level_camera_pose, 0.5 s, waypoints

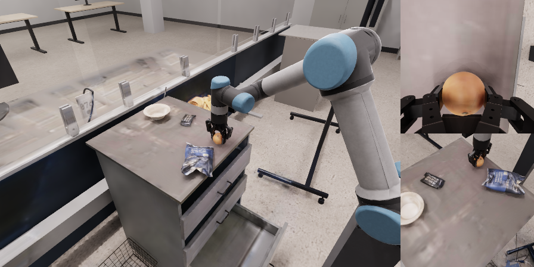R 75 682 895, 0 100 0, 80 0 -60, 46. Camera 1511, -1 59 81, 100 2 0
R519670474500600500580500440046

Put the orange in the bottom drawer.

R543643456501600500580500440030
